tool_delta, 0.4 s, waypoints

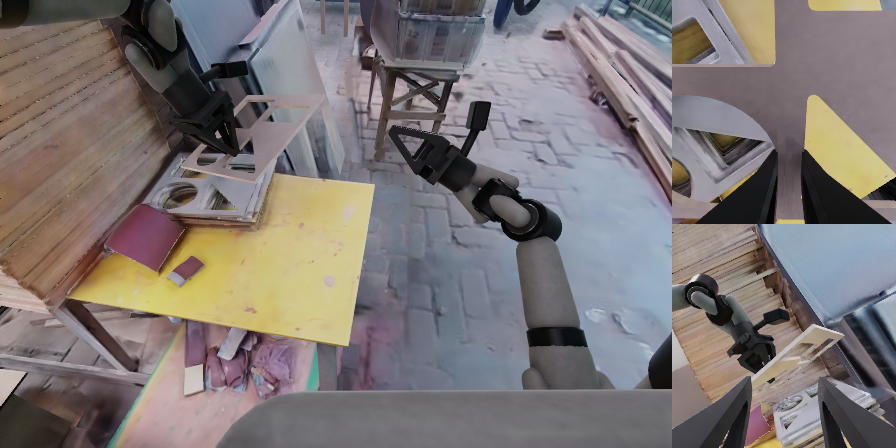R 99 281 484, -84 -41 36, 16 45 88, 42. L -180 314 488, 37 93 10, 79 -26 -55, 14. Base. Camera 482, 0 71 70, 100 0 0

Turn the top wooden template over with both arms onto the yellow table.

R497488538526514507501 L529570481478515541486 B500500500
